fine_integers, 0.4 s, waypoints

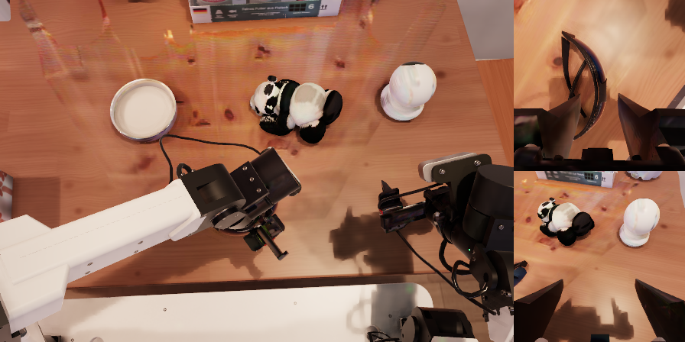R 235 -285 150, 68 17 -71, 24 -97 0, 86. L 202 -49 75, 14 -20 -97, -82 -57 0, 35. Camera 40 -50 789, 32 0 -95, -3 -100 -1
23510,-28484,15017,-28006,-3452,-11526,8551,20233,-4913,7505,26683,-13931,3348,3530

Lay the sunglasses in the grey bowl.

23513,-28469,15002,-28000,-3443,-11519,8680,20368,-5412,3567,26687,-13944,3395,3571
